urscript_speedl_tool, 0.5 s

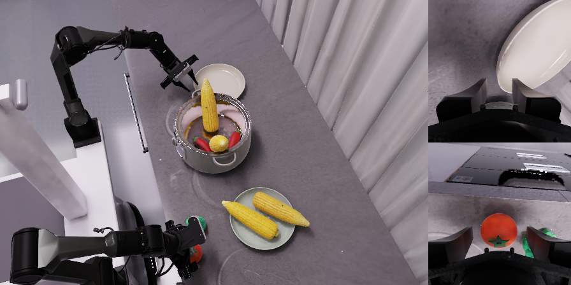R -71 1034 291, 34 93 14, -38 0 93, 84. L -85 1011 898, 57 81 -16, 76 -44 48, 33. Camera 1073, 0 84 54, 100 0 0

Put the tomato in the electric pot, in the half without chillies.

speedl(in_tool([0.000, 0.000, 0.015, 0.00, 0.00, -0.01]), a=5) # right
rq_move(126) # right
speedl(in_tool([0.000, 0.000, 0.000, 0.00, 0.00, 0.00]), a=5) # left
rq_move(160) # left
